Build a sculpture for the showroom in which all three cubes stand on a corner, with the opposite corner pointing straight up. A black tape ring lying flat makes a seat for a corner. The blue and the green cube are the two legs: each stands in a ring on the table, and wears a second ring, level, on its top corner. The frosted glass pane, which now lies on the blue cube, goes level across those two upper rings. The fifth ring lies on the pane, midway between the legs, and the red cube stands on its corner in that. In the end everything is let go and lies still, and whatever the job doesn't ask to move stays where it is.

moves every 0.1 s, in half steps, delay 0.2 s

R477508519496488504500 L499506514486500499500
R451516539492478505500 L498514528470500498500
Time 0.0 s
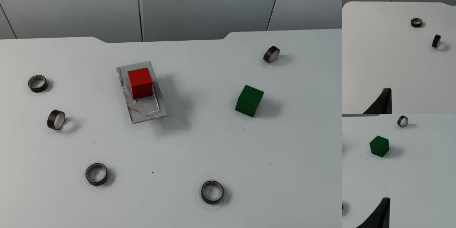C555 R580600284498551586600503501100 L419596273488551585599503513100

R417528567483462513495 L497524552450498495500
R392532583479452521495 L493530570440498494500
R382534592476454524495 L492538588436498494495
R379534596476458526500 L493540600438500492495
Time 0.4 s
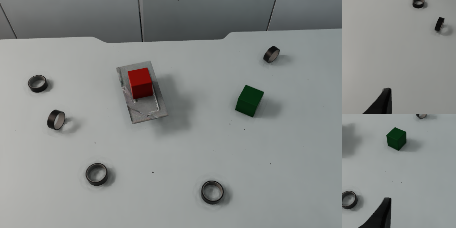C555 R571604291484558580599508514097 L419599278488568572599504513100

R379534598478466525495 L492546614444498492494
R381536600480472523500 L492552624450498493500
R383532603489480515495 L491558634458498493495
R385530607497488510500 L491562638466498494500
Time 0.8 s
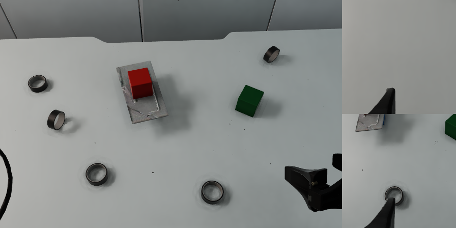C555 R551612305457567561590526534091 L417607294490590542599505512093

R387530609506494500495 L491564642476498494495
R388534611513496493500 L493564644484498495500
R389534609521498487495 L493566644490498495495
R387534609525500486500 L491566644494498496500
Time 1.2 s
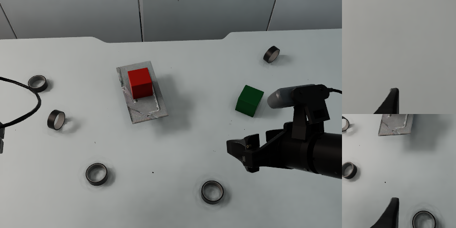C555 R531620321449568552585532541085 L415618317493597521599505511087

R387534609531506486500 L491566644500498496495
R385534609533510488500 L491566644506498496500
R387532607535516488494 L491566644510496497495
R391530607535522488494 L489566644512496499500
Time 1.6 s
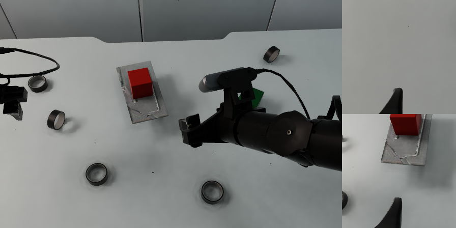C555 R511628338454566560587520545081 L414629341494598518599504511081

R403528596533526490495 L489564642516498499495
R416528587531530490500 L489562640518498497500
R440522564523526491500 L492556628518498497500
R457514547518522493500 L492552616518498499500
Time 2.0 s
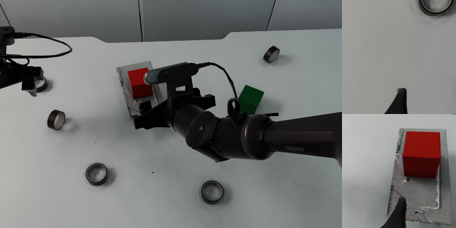C555 R492635355465556575593508537075 L412641365494597524599503512075

R480504527510514497500 L494540588516498499500
R493498516506508498500 L496530566514498499500
R499494508 L497516538508498499500
R500494506 L501506520
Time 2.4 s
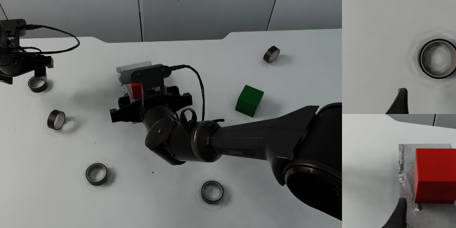C555 R485639362475551583596502527074 L410650383494594533599502512075

R500494506 L501500510
R500494504 L502498506
R500496504 L502500504
hold
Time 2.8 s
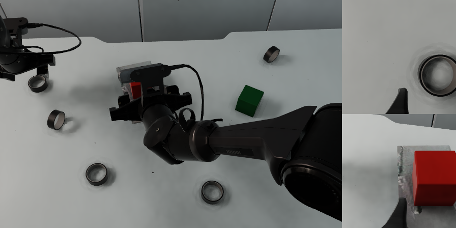C555 R485639362476550583596502527074 L410651385494594535599502512075

hold
hold
hold
hold
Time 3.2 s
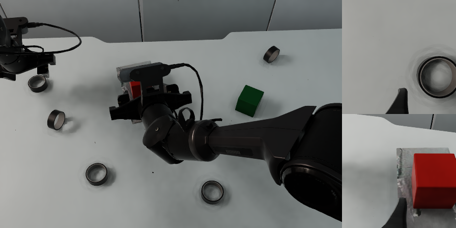C555 R485638363476550584596501527074 L410651386495594535599501513075

hold
R494510524
R489518549502500498500
R486530563
R490538567
R490534553
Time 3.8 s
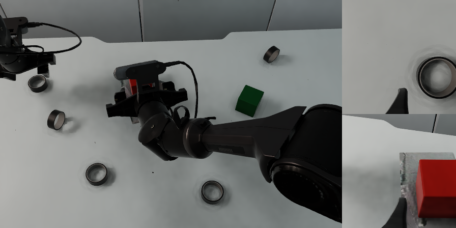C555 R483640367476548584596500527074 L410651386495594535599501513075

R491528540
R494518526
R495512516
R497508508
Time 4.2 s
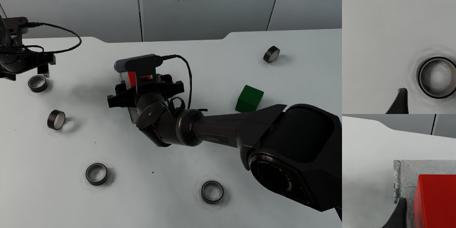C555 R481645376478548585597499526074 L410651386495594535599501513075

R500504504
R500504502
R500504502
R500504504496498502486
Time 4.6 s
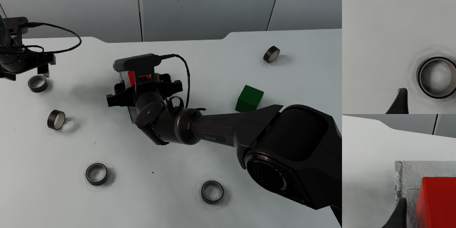C555 R481646377478548585597499526074 L410651386495594535599501513075

R500504504498498502486
R502502502498498500470
R502500500498500500475
R500500498500500500488
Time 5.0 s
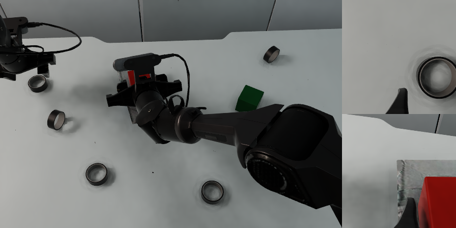C555 R481646377476549584596500527055 L410651386495594535599501513075

R500500498500500500489
R500482498500500500489
R502464496
R502450474500496500490
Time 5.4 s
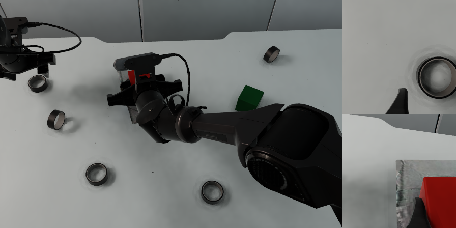C555 R481646377477549584596500527049 L410651386495594535599501513075

R503436452502492500490
R500452410502486502490
R494472375502480502490
R492494353502478502490
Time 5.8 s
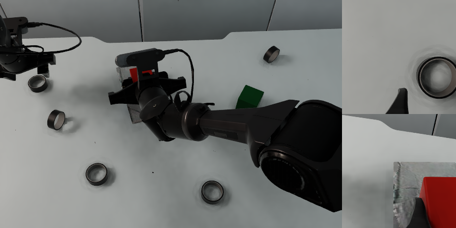C555 R483641373476551583596500529049 L410651386495594535599501513075

R494506349504478502490
R500510354508478505490
R501514358508478505490
R501516362508480507490
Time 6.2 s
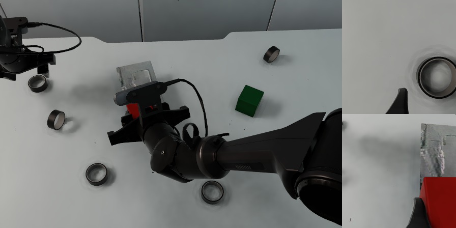C555 R483643345464554577591500542049 L410651386495594535599501513075

R499520366508480507490
R498522382508482507490
R499524396508484507490
R499518424508488507490
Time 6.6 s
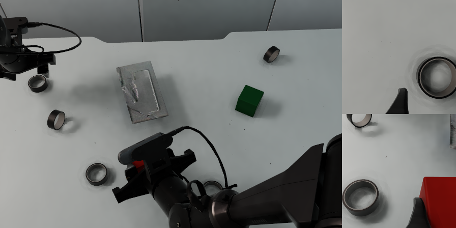C555 R484649324456554572586500552049 L410651386495594535599501513075

R500516444506492506490
R498504472506496504490
R499496488506498504490
R498492498506498504490
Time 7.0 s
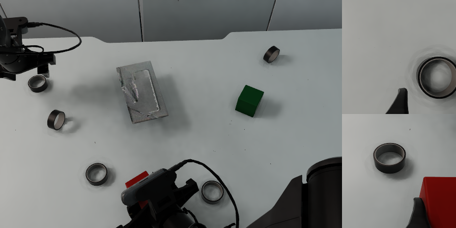C555 R484654312451553570582501557049 L410651386495594535599501513075

R500490500508498505490
R498490500506498502490
R500490500506500502490
R500494498
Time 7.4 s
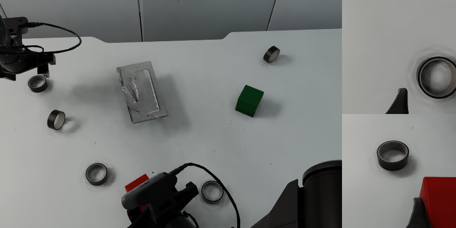C555 R484654311450552570582501558049 L410651386495594535599501513075

R498494498
R500498500
hold
hold
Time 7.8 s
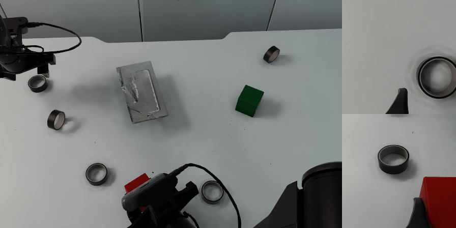C555 R484653311450550571582501558049 L410651386495594535599501513075

R500514502 L498520506
R500526504 L495538514500498500500
R500532502 L495552520
R498530504 L496556524
R496520506 L497542522
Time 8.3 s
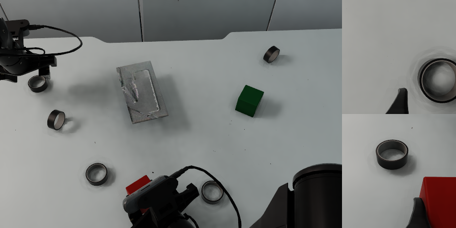C555 R484656311450550571582500558049 L410655387495594534599501514075

R496512506 L497528520
R494504506 L497514516
R493498508 L497506514
R494500506 L497502510
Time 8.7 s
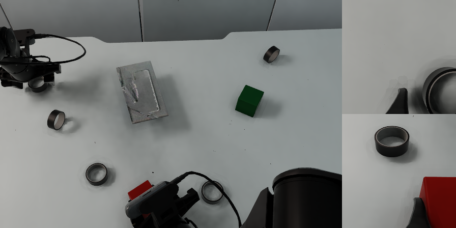C555 R485660310450551570581500558049 L410663389495594533599501514075

R494500506 L497500508
R494500506 L498498506
R494500506 L498498506
R496498506500500502525 L498498506504500500485
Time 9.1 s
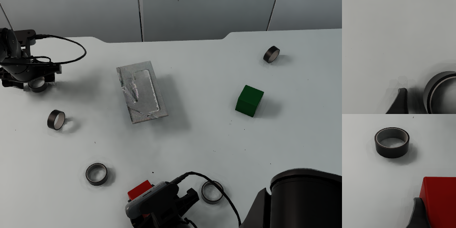C555 R485660310450550571581500558049 L409663389495594533599501514075

R496498504500500502525 L500500506502500500485
R507490490500500500517 L500500502502500500469
R518482475 L500500500500500500475
R535468458 L500500498500500500488
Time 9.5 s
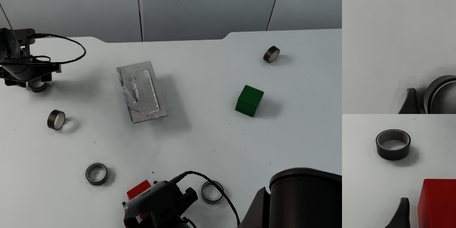C555 R484660311449549571581500558072 L409663390495594535599500514054

R548460445 L500500498500500500490
R562450466496502494500 L502482498500500500490
R571446493493502487500 L502466498500500500490
R586446538489500477500 L517434491
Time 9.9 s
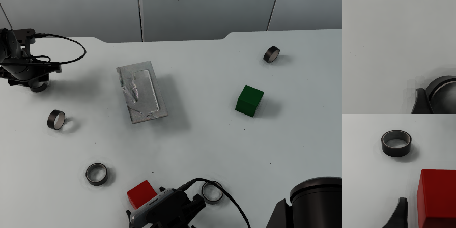C555 R488654305448549570581501559073 L409663390494593535599500514046

R600452569486496469500 L529406486
R610464587484492463500 L556390472
R608474587487484459500 L583390461498504500490
R605486585482482463500 L606402449
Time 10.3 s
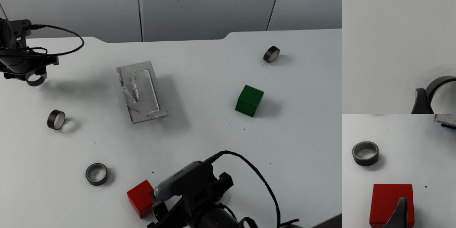C555 R504641315456558568582495557073 L412651389495593536599500516046

R600490587480484469500 L614414443
R598490591471496486500 L620432436
R598492593466504498500 L623444434
R598496593464504504500 L627460430496502502490
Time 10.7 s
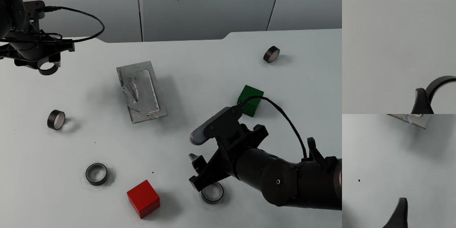C555 R520639331463570561578488561073 L427637383496593536599499514046

R596500593464496504500 L629470430
R594514590470472496500 L631482428
R594522588477452488500 L631490428498502500490
R585532576485438485500 L629498428
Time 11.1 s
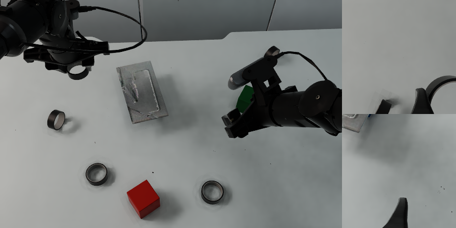C555 R538637350465579550581499558073 L449631372496594535599500513046

R576538563489434485500 L627502430
R554538540491444491500 L627510432
R537532522492454495500 L625516434500502502490
R514518501494472500500 L621534434
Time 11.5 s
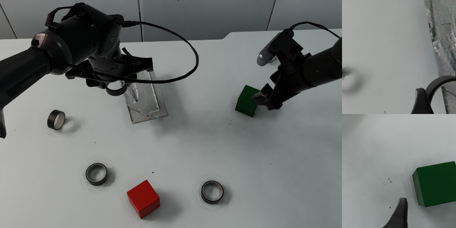C555 R554642367460585535562497578073 L472631361497594534599499511046

R499508492494484502500 L615554435
R493502487496490502500 L608570441
R491500487496492502500 L602578447
R489500487496494502500 L587578458502500502490
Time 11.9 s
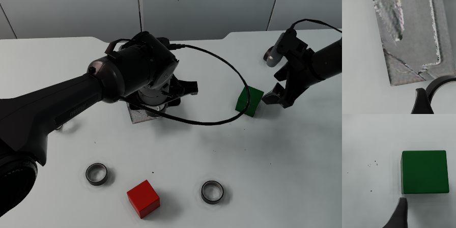C555 R558645370458586528551497586073 L495639349497594534599500510046

R489500487496494504500 L576576465
R493500489496496502500 L558560476
R494498494 L543546485502502500490
R496498498 L524522494
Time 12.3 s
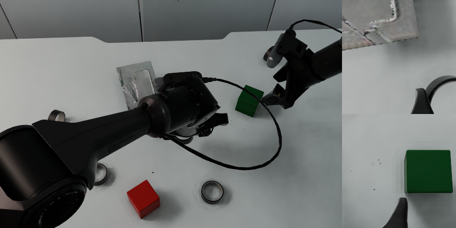C555 R558645368457587526549499587073 L508653342496594533599501511046

L512506499
L506498502
L506496502
L504496502
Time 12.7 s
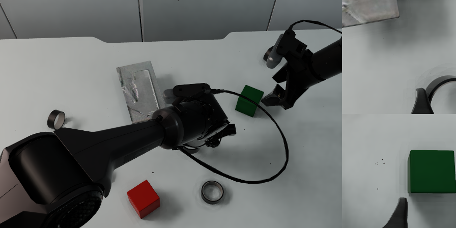C555 R558645368457587525549499587073 L510656341496594533599501511046

L504498500
hold
hold
hold
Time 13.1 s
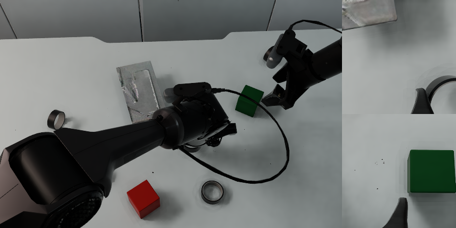C555 R558645368457587525549499587073 L511656341496594534599501510046

hold
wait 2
L498514500
L496526500
L496534500
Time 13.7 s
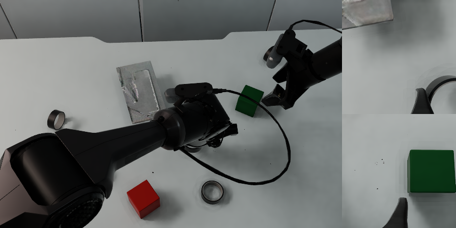C555 R558645368457587525549499587073 L511656341496594535600501510046

L496538500
R484524503 L496532500
R470548506500498502500 L496524500
R463564514 L494516500
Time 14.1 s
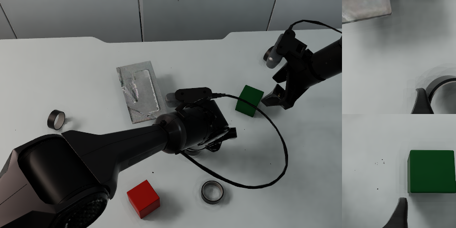C555 R557645368457587525549499587073 L511660341496594535600501510046

R463570520 L494512500
R473558520 L494510498
R480542523 L494508498
R489522519 L494508498
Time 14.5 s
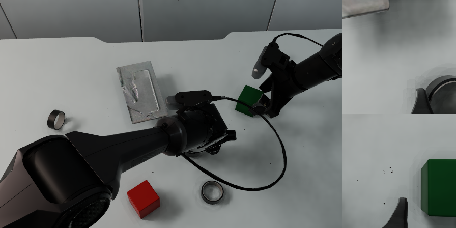C555 R551655368455587521547502588073 L511662341496594535600500510046

R495512516 L494508498
R499504512 L494506498498500500526
R499502512 L494504500498500500526
R501500510 L496484498500498500517
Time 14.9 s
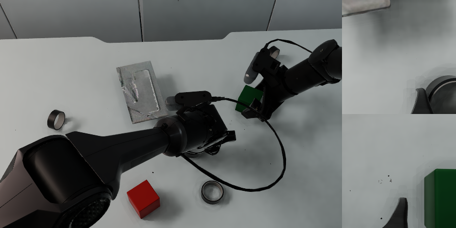C555 R549660370455587522547502588073 L511663341496594535600501510050

R501500510 L498464494
R501502508502502500489 L487442491498508502500
R501502508502502500489 L474424492498516506500
R502500506502502500470 L446428498493536516500
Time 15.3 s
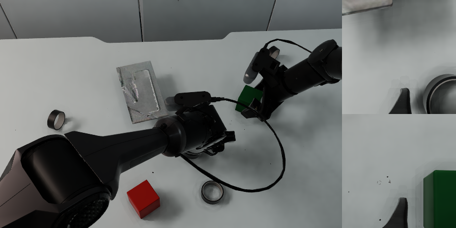C555 R549660370455587522547502588068 L511660341497594535600500509071

R502500504502502500475 L419440507488550523500
R500500502502502500488 L397456515486564531500
R500500500500500500488 L387468517484570533500
R500482498500500500488 L389476517484574533500
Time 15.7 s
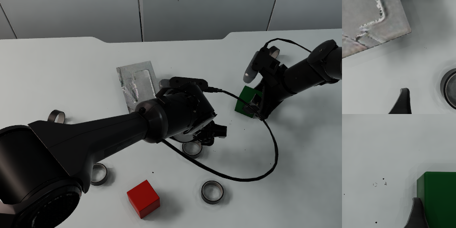C555 R549660371456586524548501588051 L500650342495595532598511484071

R498466496 L389478517484576533500
R493436491503496492490 L391482515484576533500
R483408483507490484490 L391484515484576533500
R466394466514482469490 L391486515484576533500
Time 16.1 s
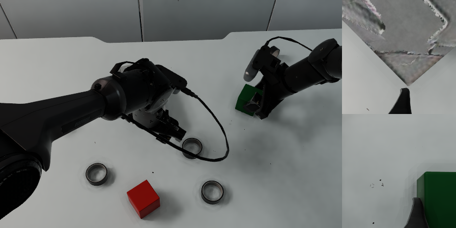C555 R549658372456586525549500587051 L483648345490596527582523448071

R455392453521476457490 L391486517484576533500
R446412440528472448490 L391488517484576533500
R444430436532470444490 L389490519484578533500
R442454440538468444490 L389496519484576533500
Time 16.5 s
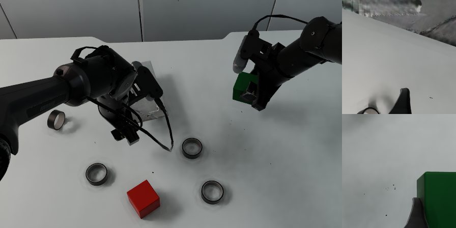C555 R541639365471591529534481592051 L463647349483596524543529414071

R442466444542466447490 L389500519486576533500
R437482448545460453490 L399504519488570531500
R435492450545456459490 L410506520490564527500
R431512451542450467490 L435504518493550522500
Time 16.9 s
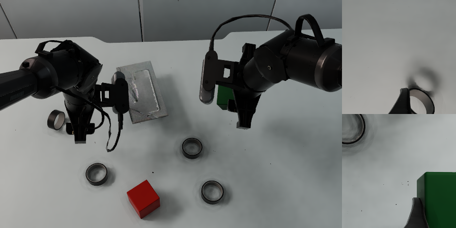C555 R532635355490591541507459591051 L447648352476595522504524403071

R427528451538448470490 L451502513495538516500
R433546455528452476490 L474500506497522508500
R440560462517456479490 L488498503498512504500
R460556471509468485490 L496496502
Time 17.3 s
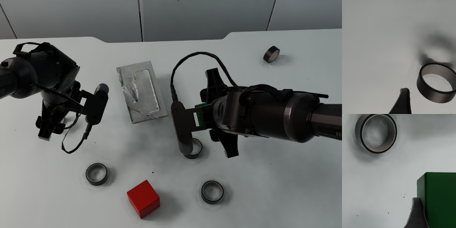C555 R520638346494581558472443577051 L435649354472593525476518405071

R473546480505478490490 L500496500
R487524491504488496490 L500494500
R494508498 L500494500
L500496500
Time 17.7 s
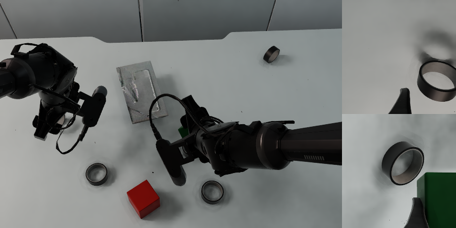C555 R513647341490579560454443568051 L435649354472593525473517405071

L500496500
L500496500
L500496500
hold
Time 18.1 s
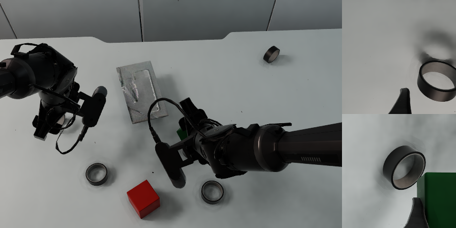C555 R513647341489579561453442567051 L435649354472593525472517406071

hold
hold
hold
hold
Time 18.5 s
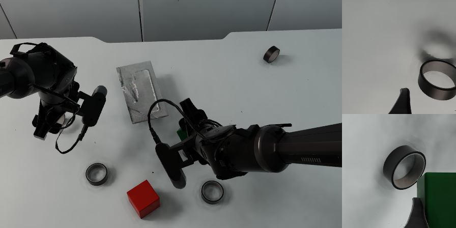C555 R513647341489579561453442566051 L435649355472593525472518406071

R498514500502498494490 L496520504500506500500
R496526498503494490490 L489542507500512500500
R496534498503488486490 L483558511500510500500
R502534502503486486490 L479570513498506502500
R504526502503486484490 L483560509
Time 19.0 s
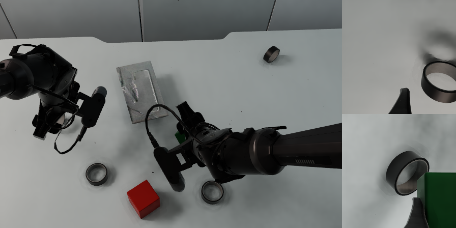C555 R512650341489578561449443564051 L434651356474593527470519407071

R504520502503484486490 L487548507
R504514502503486486490 L491532507
R504510502503486486490 L493522508
R506508502501492490490 L496514506
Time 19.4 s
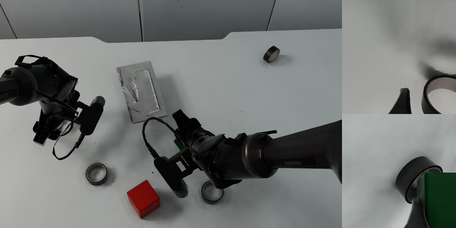C555 R511653341489578561440446559051 L432659357474593526467517407071

R506508502500496494490 L498512504
R506508500500506502490 L498510504
R506508500497518512490 L498510504
R506508500495526518490 L498510504500500500487
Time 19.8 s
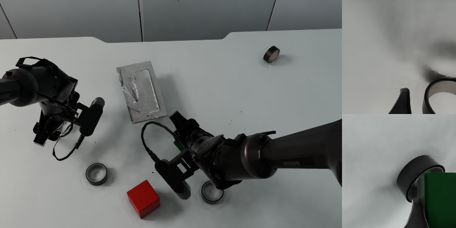C555 R511654341489578562436447556051 L431660357474593527467517407071

R506508500495528520490 L498512504500500500487
R506504500497520514490 L498508502500500500470
R506500500498512506490 L500504502500500500476
R506498500498506500524 L500500500500500500489
